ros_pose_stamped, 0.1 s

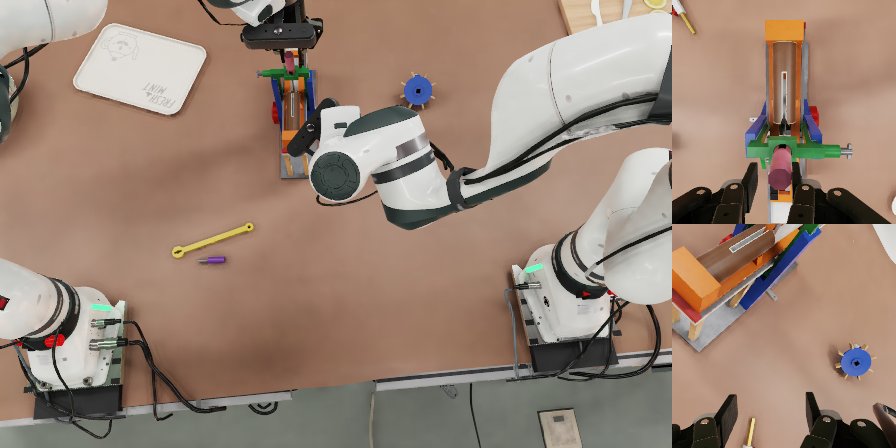R 267 -93 194, 56 -14 -82, 54 -69 49, 61. L 450 14 265, 2 -1 -100, 7 100 -1, 32. Camera -210 -24 1088, 33 -2 -94, -9 -100 -1
right_pose: {position: {x: 0.2670, y: -0.0933, z: 0.1935}, orientation: {x: 0.885, y: 0.353, z: 0.248, w: 0.175}}
right_gripper: {position: 0.0608}
left_pose: {position: {x: 0.4502, y: 0.0140, z: 0.2647}, orientation: {x: 0.034, y: 0.999, z: -0.006, w: 0.011}}
left_gripper: {position: 0.0322}

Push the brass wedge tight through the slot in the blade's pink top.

right_pose: {position: {x: 0.2583, y: -0.1273, z: 0.1720}, orientation: {x: 0.924, y: 0.318, z: 0.170, w: 0.124}}
right_gripper: {position: 0.0602}
left_pose: {position: {x: 0.4422, y: 0.0230, z: 0.3154}, orientation: {x: 0.054, y: 0.997, z: 0.048, w: 0.033}}
left_gripper: {position: 0.0321}
